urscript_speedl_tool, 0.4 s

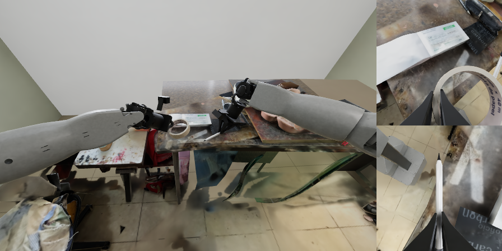R 164 495 466, -37 90 -23, -48 2 87, 7. L -71 452 463, 46 71 54, 86 -20 -47, 11. Base. Head 0 45. Camera 562, 1 70 71, 100 -2 0

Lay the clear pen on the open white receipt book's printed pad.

speedl(in_tool([0.044, 0.006, -0.079, -0.14, -0.21, 0.37]), a=5) # right
rq_move(255) # right
speedl(in_tool([0.000, 0.000, 0.000, 0.00, 0.00, 0.00]), a=5) # left
rq_move(255) # left
set_base([0.000, 0.000, 0.000])
set_head([0.00, 0.00])
